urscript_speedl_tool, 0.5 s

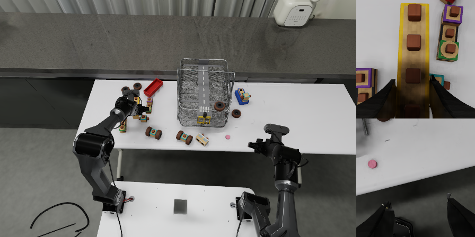R 348 737 320, 12 85 51, 97 0 -24, 55. L -228 836 562, -6 88 47, 100 2 8, 31. Camera 938, -1 85 53, 100 1 0

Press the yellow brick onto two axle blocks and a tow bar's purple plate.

speedl(in_tool([0.000, 0.000, 0.001, 0.00, 0.00, 0.00]), a=5) # right
rq_move(113) # right
speedl(in_tool([-0.019, -0.039, -0.007, 0.02, 0.01, -0.04]), a=5) # left
rq_move(211) # left
